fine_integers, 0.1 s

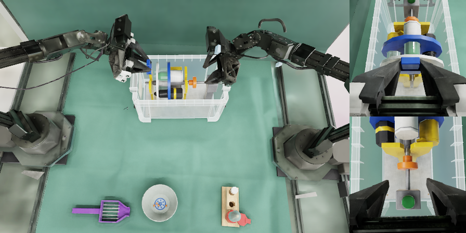R 197 -102 191, -5 58 -81, 100 8 0, 56. L 188 88 240, 6 -82 -57, -100 -7 1, 23. Camera -281 -12 924, 40 1 -92, 5 -100 1
19722,-10172,19054,-17802,-19302,-5711,5586,18849,8821,23976,17095,-15805,8898,2287

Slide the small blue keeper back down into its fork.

19737,-10164,19043,-17807,-19297,-5719,5634,18670,8825,23159,17052,-15839,8897,0
